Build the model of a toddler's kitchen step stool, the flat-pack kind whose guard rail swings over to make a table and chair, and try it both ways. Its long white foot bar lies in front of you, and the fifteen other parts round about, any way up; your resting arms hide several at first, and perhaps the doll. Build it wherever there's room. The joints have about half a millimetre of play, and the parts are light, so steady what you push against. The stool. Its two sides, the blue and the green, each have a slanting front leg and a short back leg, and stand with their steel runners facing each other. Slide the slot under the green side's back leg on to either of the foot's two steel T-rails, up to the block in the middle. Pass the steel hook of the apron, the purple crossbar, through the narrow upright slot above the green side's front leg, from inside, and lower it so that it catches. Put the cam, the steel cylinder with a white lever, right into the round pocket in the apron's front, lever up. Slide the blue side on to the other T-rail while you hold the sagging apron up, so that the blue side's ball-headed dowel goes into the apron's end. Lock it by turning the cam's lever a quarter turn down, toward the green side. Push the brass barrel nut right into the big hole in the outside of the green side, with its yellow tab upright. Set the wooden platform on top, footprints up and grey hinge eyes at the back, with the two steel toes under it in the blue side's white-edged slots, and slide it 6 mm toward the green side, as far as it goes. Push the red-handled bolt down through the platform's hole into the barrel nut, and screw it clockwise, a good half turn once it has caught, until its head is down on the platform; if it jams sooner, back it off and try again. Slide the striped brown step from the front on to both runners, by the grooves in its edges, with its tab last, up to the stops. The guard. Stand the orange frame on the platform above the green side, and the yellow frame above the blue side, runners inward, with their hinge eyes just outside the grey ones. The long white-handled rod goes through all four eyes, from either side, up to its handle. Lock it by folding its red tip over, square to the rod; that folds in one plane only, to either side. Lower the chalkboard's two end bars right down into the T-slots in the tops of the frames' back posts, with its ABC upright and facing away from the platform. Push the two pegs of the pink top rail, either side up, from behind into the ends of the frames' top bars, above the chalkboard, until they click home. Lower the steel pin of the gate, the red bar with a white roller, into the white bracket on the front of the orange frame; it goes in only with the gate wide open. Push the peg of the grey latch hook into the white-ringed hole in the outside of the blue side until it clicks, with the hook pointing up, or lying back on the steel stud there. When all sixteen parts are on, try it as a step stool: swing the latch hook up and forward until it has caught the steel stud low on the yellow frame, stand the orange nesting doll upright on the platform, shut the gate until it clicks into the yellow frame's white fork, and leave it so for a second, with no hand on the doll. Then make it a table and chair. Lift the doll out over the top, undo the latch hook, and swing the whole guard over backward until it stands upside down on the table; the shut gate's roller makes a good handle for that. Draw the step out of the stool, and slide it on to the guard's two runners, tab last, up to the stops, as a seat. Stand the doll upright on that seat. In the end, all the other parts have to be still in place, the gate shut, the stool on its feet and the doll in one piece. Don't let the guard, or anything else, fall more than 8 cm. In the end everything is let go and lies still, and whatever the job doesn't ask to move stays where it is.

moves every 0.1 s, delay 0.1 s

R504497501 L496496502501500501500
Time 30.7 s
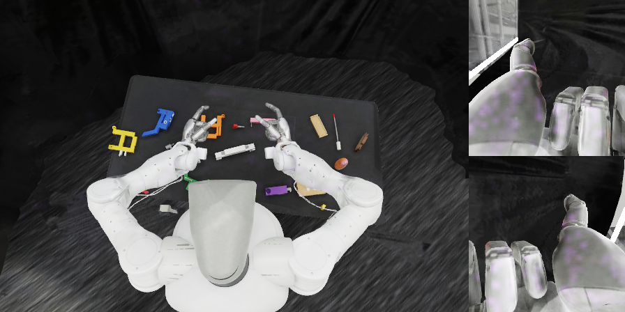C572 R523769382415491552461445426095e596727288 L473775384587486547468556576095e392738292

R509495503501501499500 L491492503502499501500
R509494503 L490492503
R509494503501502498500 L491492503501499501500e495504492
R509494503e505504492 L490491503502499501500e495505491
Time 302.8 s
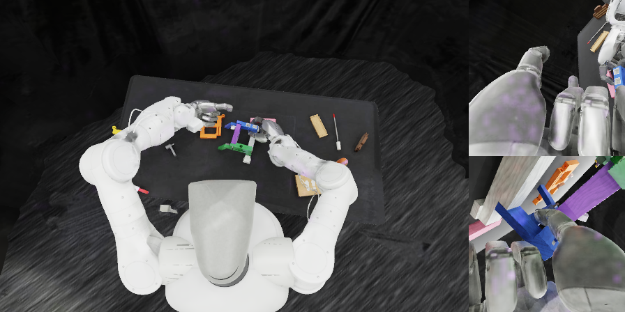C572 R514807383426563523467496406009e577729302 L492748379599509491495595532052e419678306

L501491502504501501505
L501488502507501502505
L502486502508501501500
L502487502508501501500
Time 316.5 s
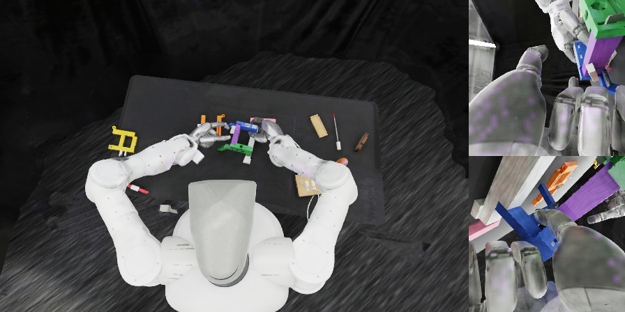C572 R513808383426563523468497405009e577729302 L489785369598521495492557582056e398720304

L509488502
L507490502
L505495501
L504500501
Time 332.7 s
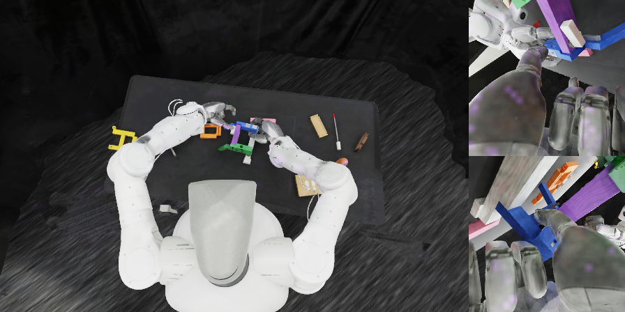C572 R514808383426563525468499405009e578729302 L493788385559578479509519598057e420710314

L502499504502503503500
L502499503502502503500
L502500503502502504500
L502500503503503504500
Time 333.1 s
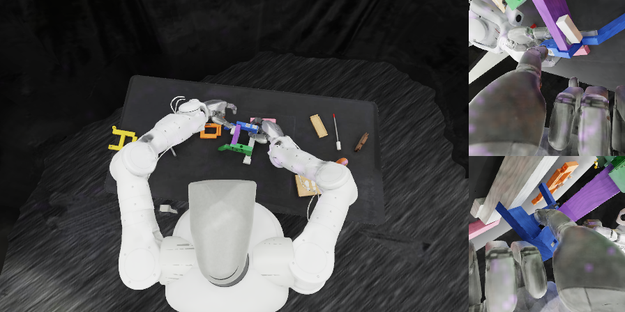C572 R514808383426563525468499405009e578729302 L494788386554582480512517598057e422709315

L502499503502503503500
L502499504502503503500
L502499503502503503500
L502499503502502503500
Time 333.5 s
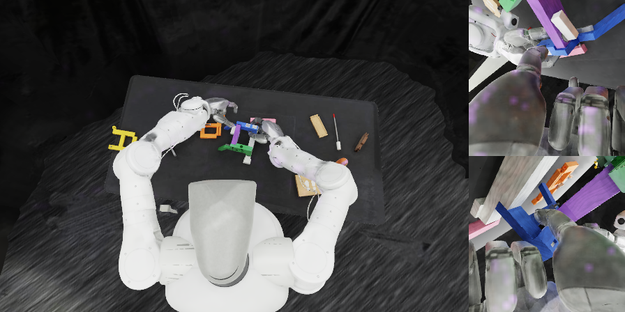C572 R514808383426563525468499405009e578729302 L494788388549585481515514598057e425709315

L502499503502502503500
L501500502502502502500
hold
hold
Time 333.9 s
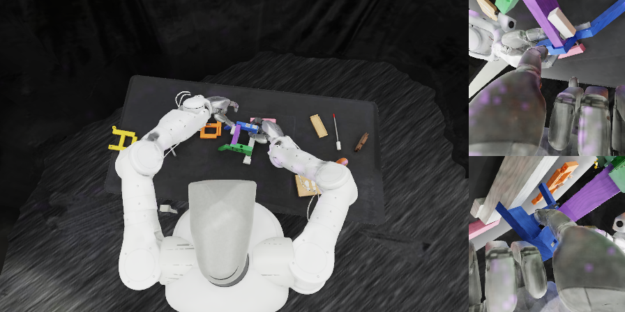C572 R514808383426563525468499405009e578729302 L495788389545587482517512598057e427708316

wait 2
L500505499
L499509497
L499507497
L499506498
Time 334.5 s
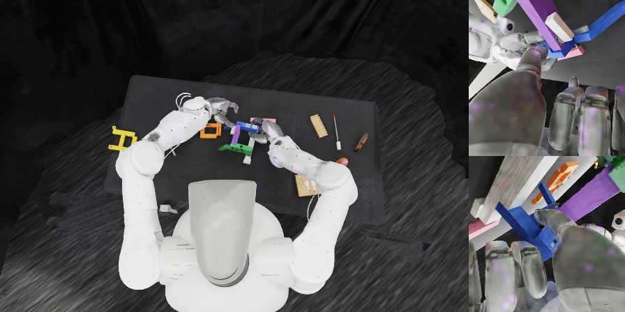C572 R514808383426563525468499405009e578729302 L495790388546587482517512598057e427709316

L499508498
L498509498
L498508498
L499506498
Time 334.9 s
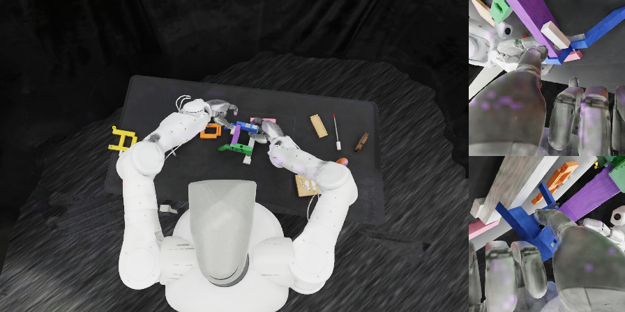C572 R514808383426563525468499405009e578729302 L494793387546587482517512598057e427711316

L499505498
L499505498
L499506498
L500505498
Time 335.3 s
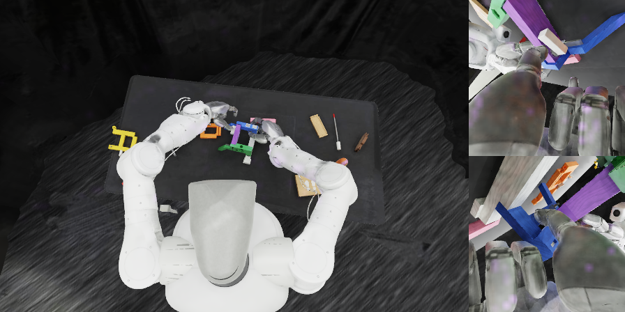C572 R514808383426563525468499405009e578729302 L494795387546587482517512598057e426712316

L500503499
L499503499
L499503498
L500503498
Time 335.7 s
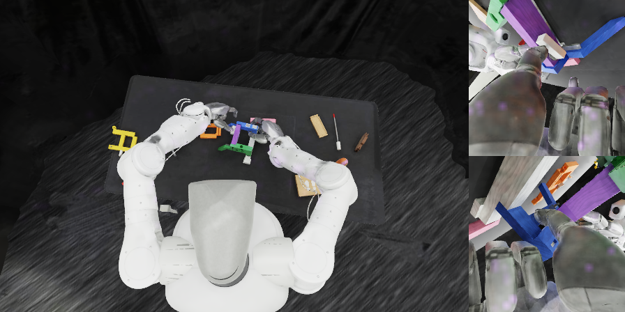C572 R514808383426563525468499405009e578729302 L494797386546587482517511598057e426713316

L500503498
L499504498
L499504497
L499505497
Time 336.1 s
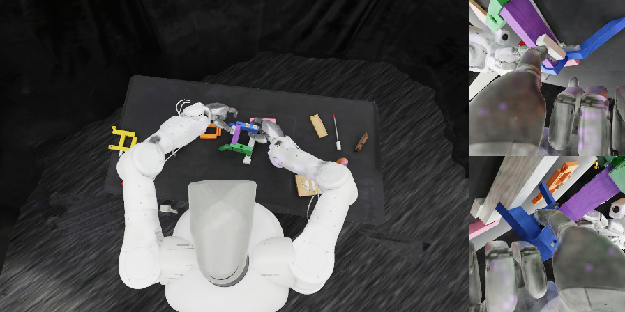C572 R514808383426563525468499405009e578729302 L494797386546587482517511598057e426713316

L499505497
L499506496
L499507496
L499508496
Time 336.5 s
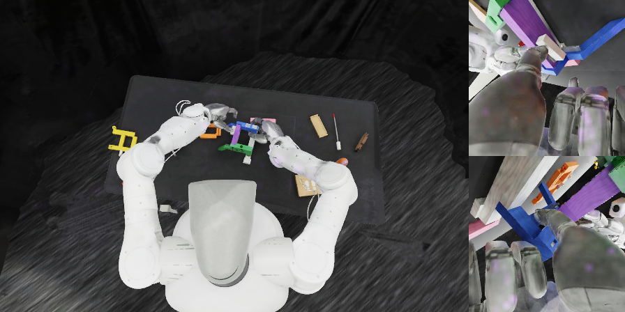C572 R514808383426563525468499405009e578729302 L494798386547587483517510598057e426713316

L499507496
L499507496
L499508496
L499507496
L499507496
L499507496
L499507496
L499507496
L499507496
L499507496
L499507496
L499507496
L499507496
L499506496
L499506496
L499507496
R500501499501500499494 L499507496
R500500499502499499494 L499506496
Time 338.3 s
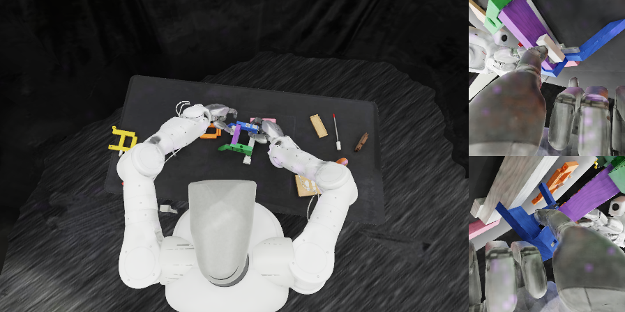C572 R514808383426563525468500405009e578729302 L494798386547587483517510598057e426713316

R500500498 L499506496
R499500498502499500494 L499507496
L498507496
L498506496
